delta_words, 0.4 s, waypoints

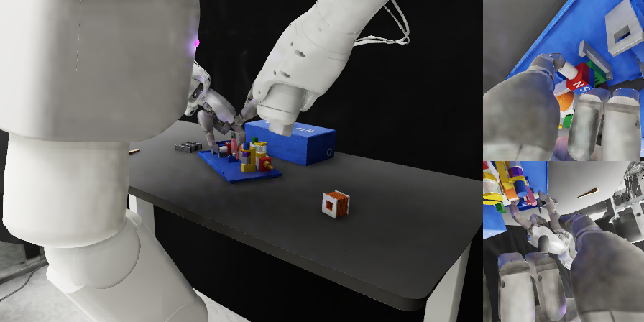R 4 191 947, -43 76 49, -41 32 -85, 28, tips -42 -81 195, -39 -115 195, -19 -80 97, 0 -82 92, 20 -87 81. L -43 304 1097, 4 100 -8, 94 -1 35, 45, tips -47 74 198, -45 129 199, -17 78 100, 1 80 93, 21 82 84. Camera 347, 0 30 95, 100 0 0

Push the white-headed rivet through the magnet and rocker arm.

R open 1t500500500i500501500m500500500l500500500 L left 5 down 1 near 3 ccw 2 open 1t500500500i500500500r500500500
